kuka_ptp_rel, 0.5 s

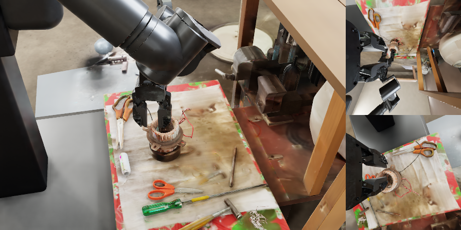R joints -52 -18 97 -93 -85 70 -37, 213 -28 115, 0 1 -100, 95 -30 0, 34. L joints -13 64 -27 -96 115 68 -6, 296 173 324, 0 -84 -54, 0 -54 84, 41. Camera 102 -855 923, 15 72 -68, 98 -20 0

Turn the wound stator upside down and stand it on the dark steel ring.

R: PTP_REL {A1 -6.50, A2 -8.41, A3 -2.51, A4 -12.23, A5 -16.91, A6 3.71, A7 -11.58}
R: GRIP(34.6)
L: GRIP(41.6)
